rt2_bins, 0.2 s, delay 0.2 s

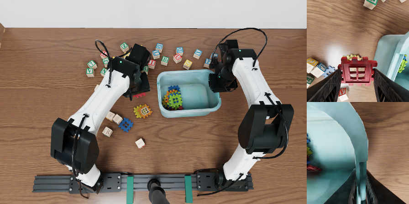R 364 -244 103, -1 1 -100, 6 -100 -1, 13. L 348 81 145, 18 -11 -98, 23 -96 15, 50. Camera 20 37 893, 35 -2 -94, -1 -100 2

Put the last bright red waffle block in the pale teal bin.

0 128 128 128 128 128 128 240 130 91 117 129 127 124 158
